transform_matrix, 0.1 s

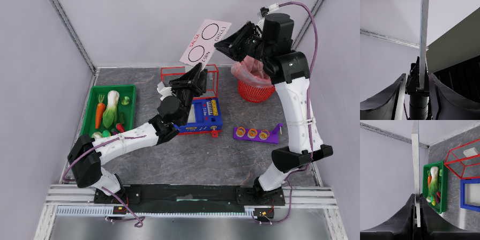R 384 -101 481, 77 58 -27, 10 -53 -84, 6. L 328 -40 430, 95 -23 23, -8 53 84, 32. Camera -159 7 949, 49 3 -87, 1 -100 -3
right matrix: 0.631 0.096 0.770 0.384 -0.623 -0.529 0.576 -0.101 0.463 -0.843 -0.274 0.481; gripper: 0.006
left matrix: 0.318 -0.076 0.945 0.328 0.814 0.533 -0.231 -0.040 -0.486 0.843 0.231 0.430; gripper: 0.032

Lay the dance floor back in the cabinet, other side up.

right matrix: 0.635 0.087 0.767 0.383 -0.622 -0.531 0.575 -0.102 0.457 -0.843 -0.283 0.479; gripper: 0.000
left matrix: 0.312 -0.080 0.947 0.297 0.828 0.511 -0.230 -0.022 -0.466 0.856 0.225 0.450; gripper: 0.072
